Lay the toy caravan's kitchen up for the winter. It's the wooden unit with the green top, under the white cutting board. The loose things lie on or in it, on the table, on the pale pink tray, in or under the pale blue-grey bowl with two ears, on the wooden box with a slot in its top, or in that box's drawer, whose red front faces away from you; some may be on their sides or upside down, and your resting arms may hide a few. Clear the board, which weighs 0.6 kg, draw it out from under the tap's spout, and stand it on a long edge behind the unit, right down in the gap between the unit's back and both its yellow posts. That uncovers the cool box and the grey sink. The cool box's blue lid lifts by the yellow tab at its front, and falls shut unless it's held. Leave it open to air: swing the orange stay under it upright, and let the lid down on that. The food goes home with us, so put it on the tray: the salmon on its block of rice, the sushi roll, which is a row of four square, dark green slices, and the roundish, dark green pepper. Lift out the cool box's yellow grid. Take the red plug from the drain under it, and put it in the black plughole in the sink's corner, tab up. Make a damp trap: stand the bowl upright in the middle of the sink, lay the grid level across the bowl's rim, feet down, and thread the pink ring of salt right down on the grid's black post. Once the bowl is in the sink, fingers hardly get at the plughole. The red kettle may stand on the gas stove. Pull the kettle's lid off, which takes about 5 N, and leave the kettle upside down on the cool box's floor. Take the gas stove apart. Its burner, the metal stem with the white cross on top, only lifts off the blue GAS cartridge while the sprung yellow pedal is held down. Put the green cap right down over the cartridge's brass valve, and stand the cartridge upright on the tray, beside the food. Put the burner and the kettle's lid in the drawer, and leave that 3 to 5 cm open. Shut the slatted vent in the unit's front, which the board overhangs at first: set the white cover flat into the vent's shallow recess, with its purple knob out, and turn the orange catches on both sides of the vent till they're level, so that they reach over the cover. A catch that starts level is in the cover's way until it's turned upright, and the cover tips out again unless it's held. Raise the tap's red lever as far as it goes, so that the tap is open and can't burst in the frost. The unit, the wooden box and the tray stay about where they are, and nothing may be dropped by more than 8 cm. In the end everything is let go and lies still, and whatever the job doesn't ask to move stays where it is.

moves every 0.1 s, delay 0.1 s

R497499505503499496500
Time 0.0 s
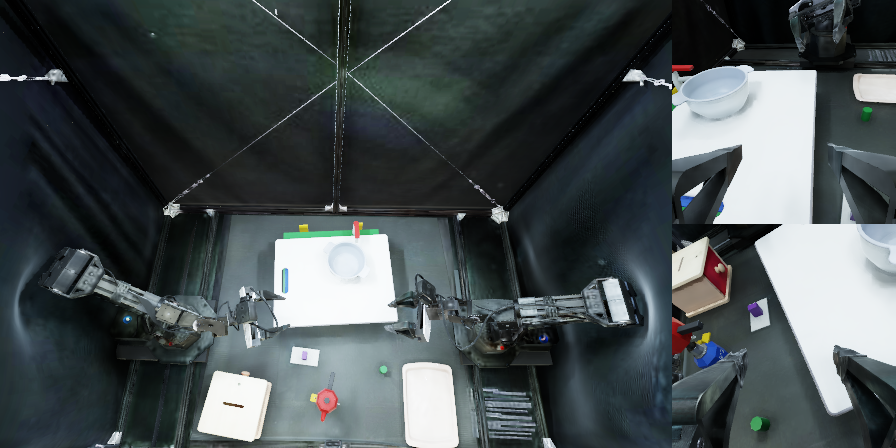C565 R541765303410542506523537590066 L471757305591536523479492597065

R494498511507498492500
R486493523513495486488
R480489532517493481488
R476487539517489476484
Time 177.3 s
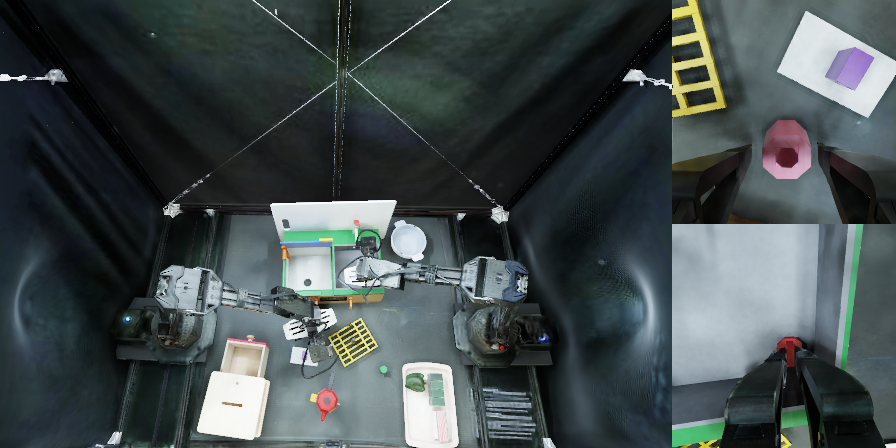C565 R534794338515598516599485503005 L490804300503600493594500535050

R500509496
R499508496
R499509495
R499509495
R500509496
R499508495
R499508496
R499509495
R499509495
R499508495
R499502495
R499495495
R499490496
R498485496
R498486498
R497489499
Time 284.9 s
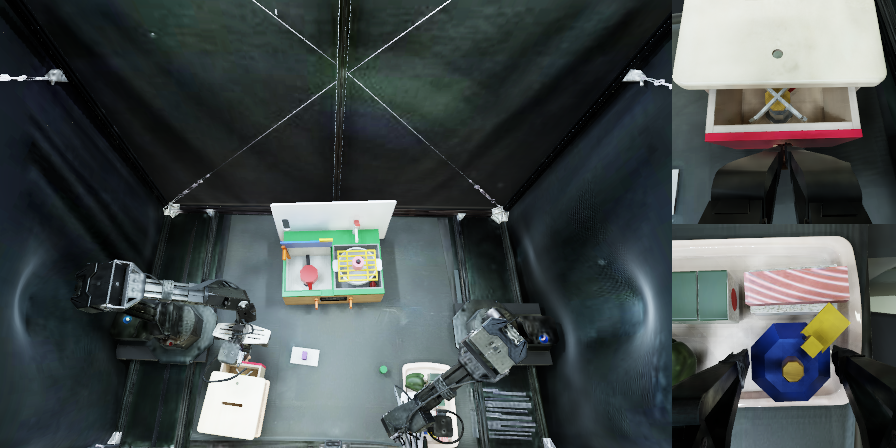C565 R570805239554584498497500400064 L442788279492583445599500487000

R503504502 L501498499
R503504502 L501499499
R503504503 L501499499
R503504503 L501499498
R502503502 L501499498
R502502501 L501499499
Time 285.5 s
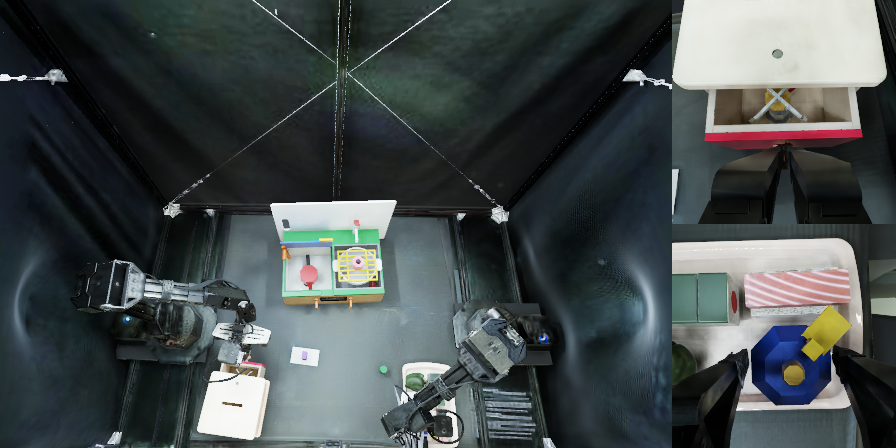C565 R570805239555584498497500400064 L442788279493583445599500487000

R502502501 L501499499
R502502501 L501499499
R501502502 L500499498
R501503502 L500499498
R501502501 L501499499
R501501501
R501501501
R501502501
R501502501
R501502501
R501502501
R501501501
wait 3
R497495501 L500499497
R494489501 L499499495
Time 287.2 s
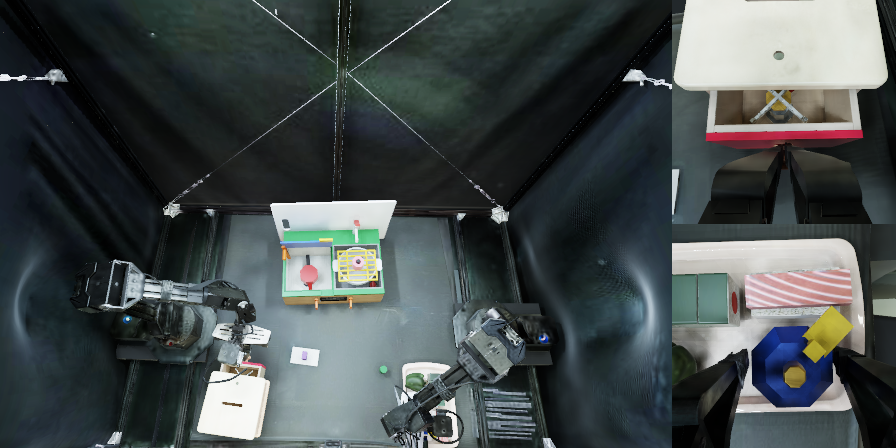C565 R570805240555584499497501400064 L442788278493583445599500488000

R488482500 L499500496
R482477499 L499500498
R473472508500505502500
R466468516500509503500
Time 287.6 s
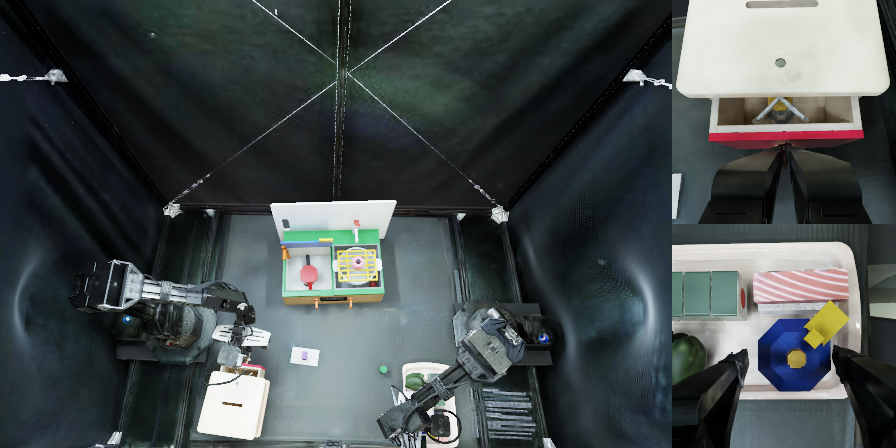C565 R568801240557582500498502400064 L442787277493583445599500487000

R458478535499519503490 L500497506
R456488551499527503490 L501493512
R455496560499532502487 L503488519
R457500563500532502492 L506485524
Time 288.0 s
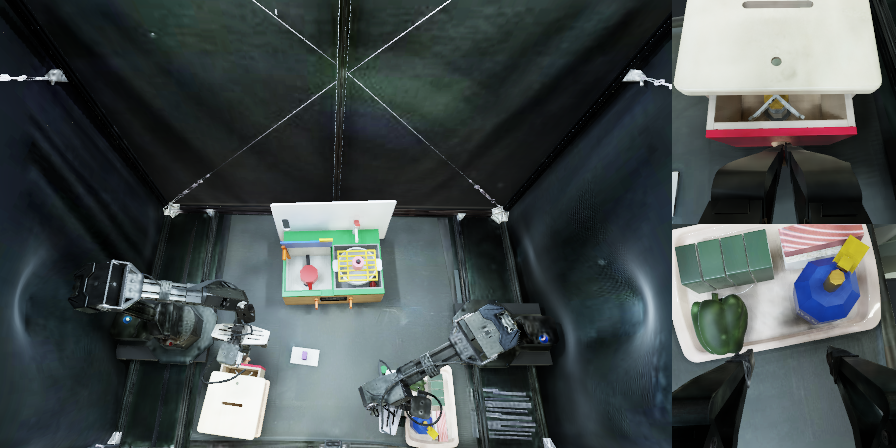C565 R555796253554583488476502403054 L441786279492583444599501487000

R463501556500529502490 L509478529
R468501549500525501494 L511473533
R477501535500519501494 L512470535
R482501523500514501500 L512469536
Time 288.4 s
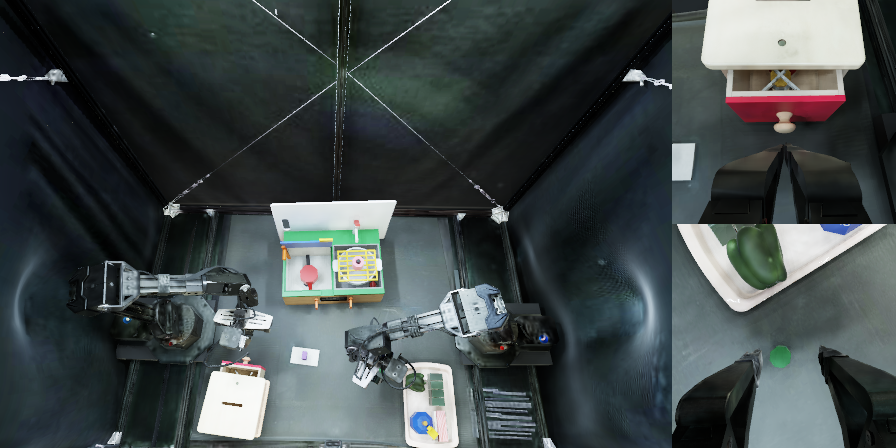C565 R544797273547583471445502416042 L444779288492583444599501488000

R488499511500507502500 L510475529
R492498504500504501500 L507482523
R494498500 L505490514
R494498500 L503495508
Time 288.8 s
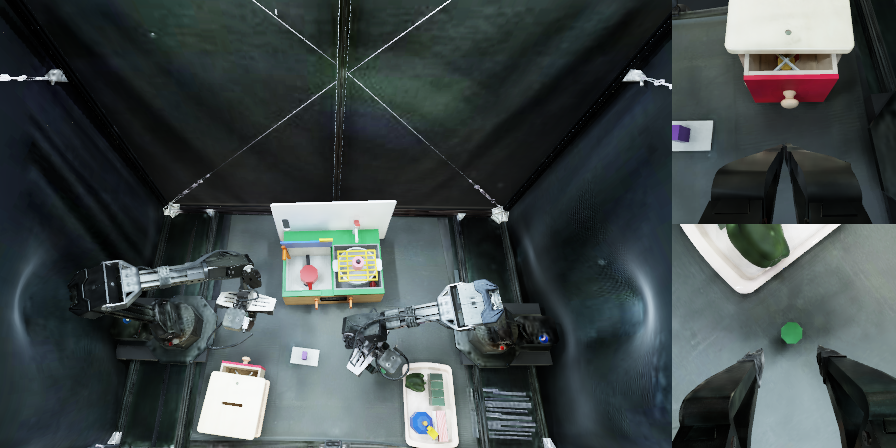C565 R541798277544583468439502421040 L446771296493583445599501488000

R495498500 L502499505
R495498500 L502499504
R495498501 L502499504
R495498500 L502499504
R495497500 L502499504
R495497501 L502499504
R495497500 L502499504
R495497501 L502499504
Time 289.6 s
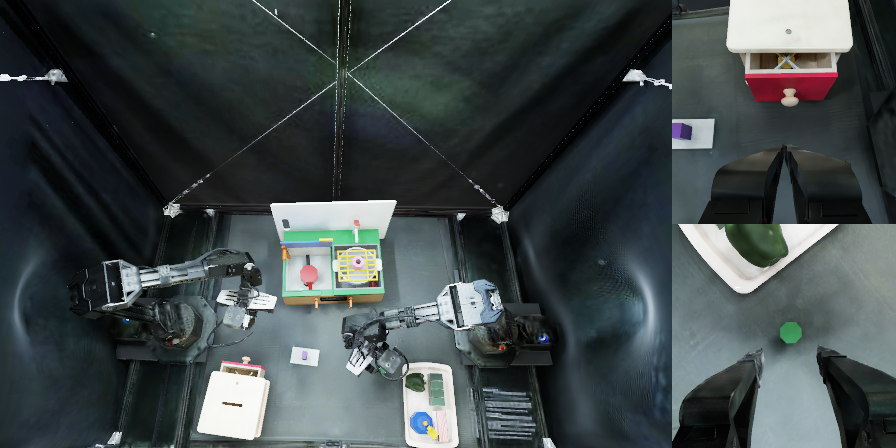C565 R541798277544583467439502421040 L447770297493583445599501488000

R495497501 L501500503
R495497500 L500500502
R495497500
R495497500
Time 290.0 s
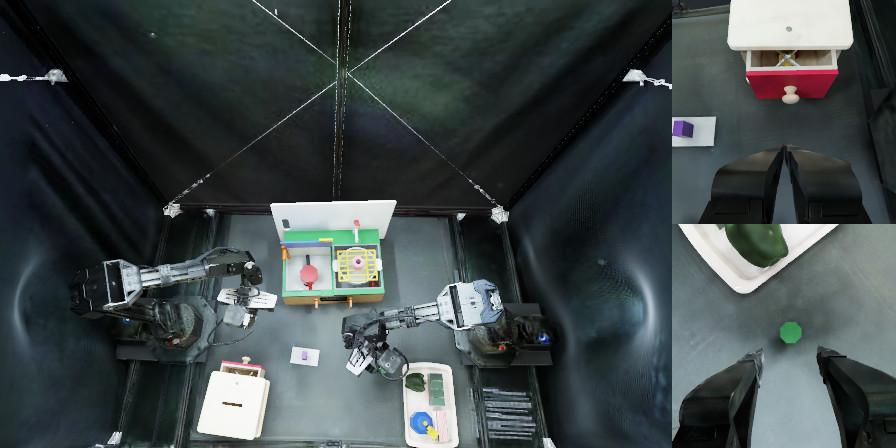C565 R541798277545583467439502421040 L447770298493583445599500488000

R495497500
R499505498500503502500
R503512496500505502500
R509519493500504501500
R510521491
R509518491
